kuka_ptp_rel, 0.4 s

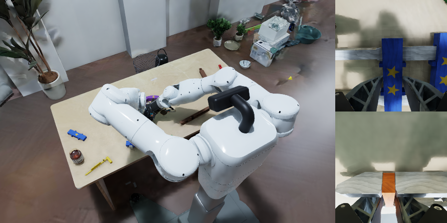R joints -14 -85 -33 -52 -91 -7 -13, 537 137 19, 32 64 -70, -90 44 0, 12. L joints -17 -62 58 -87 -36 10 -42, 429 194 35, 0 0 -100, -90 44 0, 27. Camera -277 364 1099, 56 -27 -78, -43 -90 0

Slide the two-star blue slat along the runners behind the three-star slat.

R: GRIP(0.0)
L: PTP_REL {A1 -1.54, A2 2.28, A3 1.30, A4 -4.09, A5 0.91, A6 1.11, A7 1.45}
L: GRIP(23.7)
